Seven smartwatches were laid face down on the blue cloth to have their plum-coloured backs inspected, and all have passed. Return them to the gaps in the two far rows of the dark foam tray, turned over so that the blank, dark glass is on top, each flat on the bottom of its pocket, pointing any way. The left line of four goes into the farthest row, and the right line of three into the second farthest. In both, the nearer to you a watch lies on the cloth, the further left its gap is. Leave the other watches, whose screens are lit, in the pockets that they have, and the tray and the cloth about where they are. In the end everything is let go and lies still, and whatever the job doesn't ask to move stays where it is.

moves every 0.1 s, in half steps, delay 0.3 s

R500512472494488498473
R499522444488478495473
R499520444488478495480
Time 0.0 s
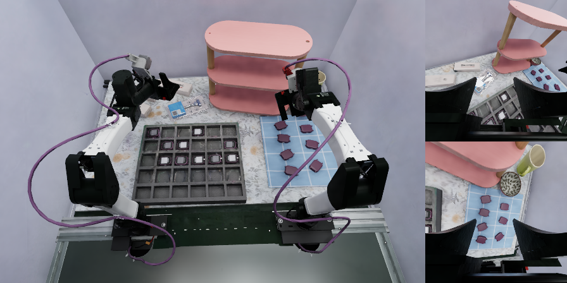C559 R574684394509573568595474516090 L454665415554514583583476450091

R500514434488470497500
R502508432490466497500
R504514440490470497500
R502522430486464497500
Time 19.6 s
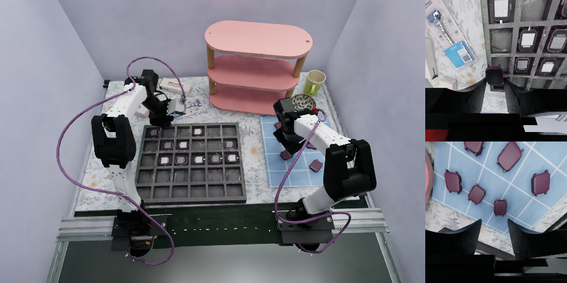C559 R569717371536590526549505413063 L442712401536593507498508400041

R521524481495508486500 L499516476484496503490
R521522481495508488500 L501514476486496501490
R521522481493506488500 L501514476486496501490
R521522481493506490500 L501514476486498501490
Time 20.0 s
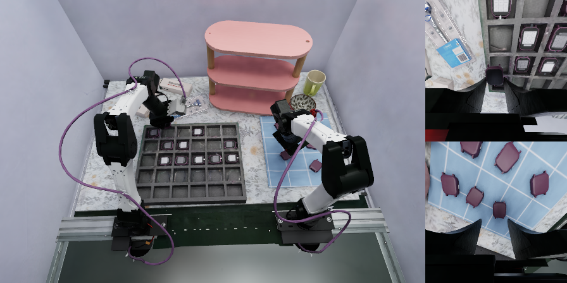C559 R570719371540588525547503412063 L441714401534594504499505400041

R517520483493506490500 L501514478486498501490
R513514487494504494500 L503512482488500501490
R506506492 L503508490494500500490
R502500496 L504500496
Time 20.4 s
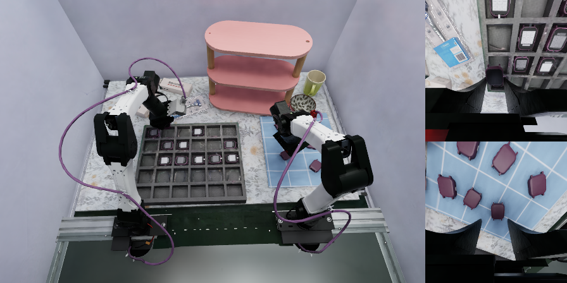C559 R571720370543587523546501411063 L441715399534594502501502400041

L504496500
L504496502
L504496502
L502496502
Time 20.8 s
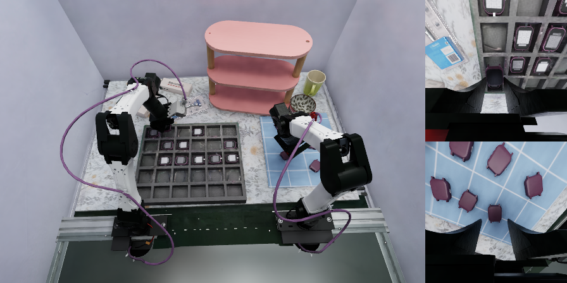C559 R573722369545587521545498411063 L441717397533594498501498400041

L502496502
L500496502
L500496502
L500496502
L500496502
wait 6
R496510500 L506510498500504500490
R496522500 L510524499500508500490
R494532498 L508538498498508500490
R494544494 L508550496498508500490
R496550494 L506542498498506500490
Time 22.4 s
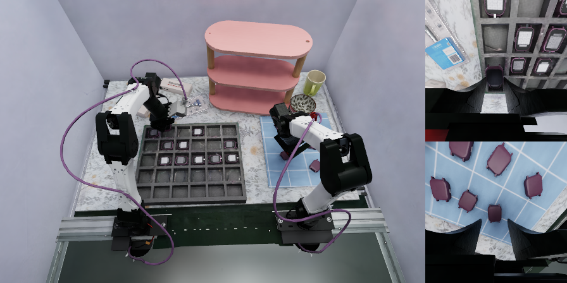C559 R573722369545587521545498411063 L441716398533594499501499400041

R498548498 L506534498
R498538502 L506522500
R498526504 L506520500
R498518502 L504520496
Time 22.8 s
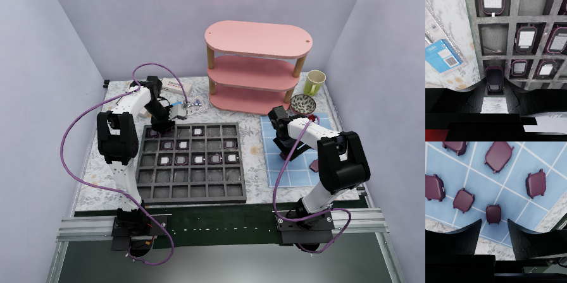C559 R572726368546587520545497411063 L441720398533594499500499400041

R498514500 L504520496496504500490
R498514496 L504520494496504500490
R500514494 L504524494
R500514494 L502528496
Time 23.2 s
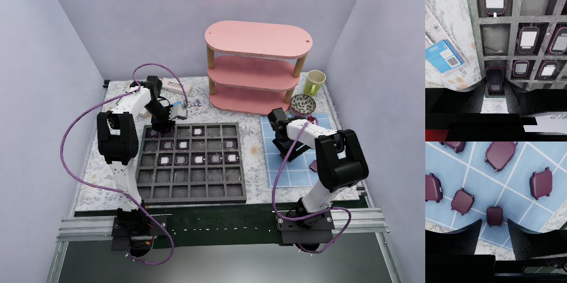C559 R572728369545587521545498411063 L441720398534594500499500400041

R500512494 L500530498
R498508498 L500530500
L500530500
L500526500
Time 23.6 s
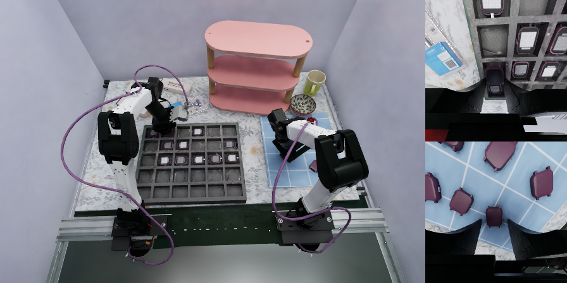C559 R572729368545587521545498411063 L442722398533594499498500400041

L500520500
L500514500
L500510500
L500510500
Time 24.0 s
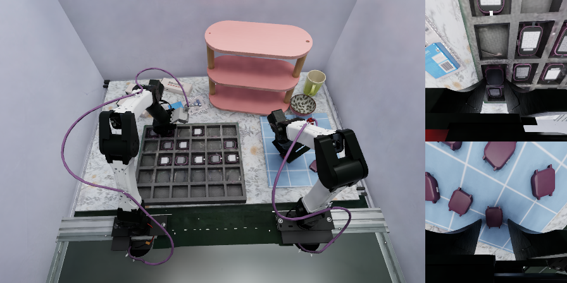C559 R572730369545587521545498411063 L442725398533594499497499400041

L500510498
L500506498
hold
hold
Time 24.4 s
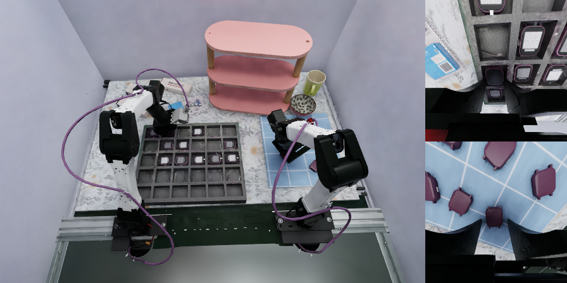C559 R572730369545587521545498411063 L442726398533594498497499400041

hold
R500500500500498500466 L498498500500500500514
R502500500500498500466 L498498500500500500508
R500500500500498500474 L498498500500500500506
